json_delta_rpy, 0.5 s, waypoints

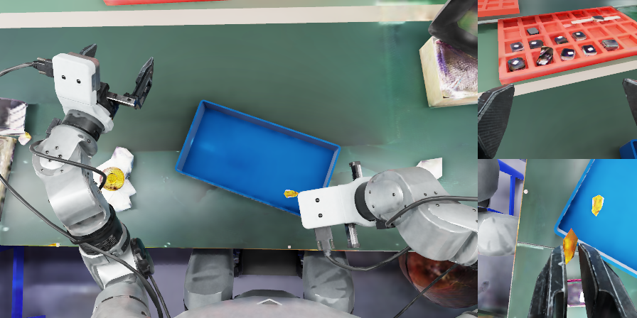R 162 -92 77, -9 38 -92, 99 16 -3, 10. L 372 209 169, 92 -27 -30, -28 -96 2, 82. Camera 148 7 700, 14 6 -99, 1 -100 -6

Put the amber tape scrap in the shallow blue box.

{"right": {"position": {"x": 45.2, "y": 27.4, "z": -23.4}, "rotation": {"roll": -1.4, "pitch": 1.4, "yaw": 1.6}, "grip": 0.00}}
